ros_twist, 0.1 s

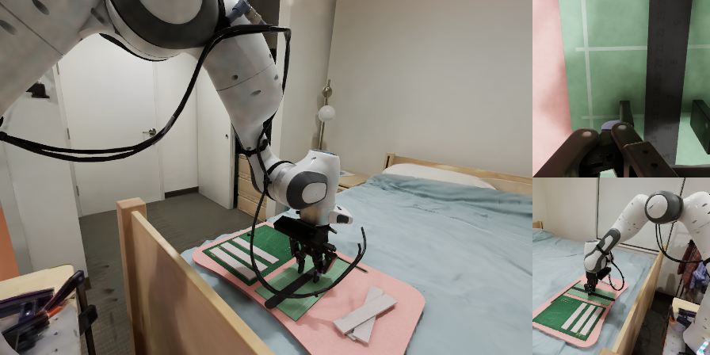R 636 -86 38, 1 0 -100, -9 100 0, 47. Camera 156 -421 458, 64 72 -26, 76 -65 7

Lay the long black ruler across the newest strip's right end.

twist: {linear: {x: 0.003, y: 0.000, z: -0.002}, angular: {x: -0.06, y: 0.02, z: -0.02}}
gripper: {position: 0.007}
